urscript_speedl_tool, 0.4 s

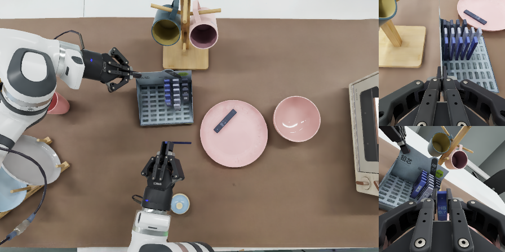R -58 673 24, 16 18 97, 81 -58 -2, 18. L -159 725 241, 77 64 1, 2 0 -100, 3. Camera 854, 0 99 12, 100 0 0

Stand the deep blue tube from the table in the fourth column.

speedl(in_tool([0.002, -0.038, 0.073, 0.18, 0.22, 0.70]), a=5) # right
rq_move(254) # right
speedl(in_tool([0.000, 0.000, 0.000, 0.00, 0.00, 0.00]), a=5) # left
rq_move(255) # left
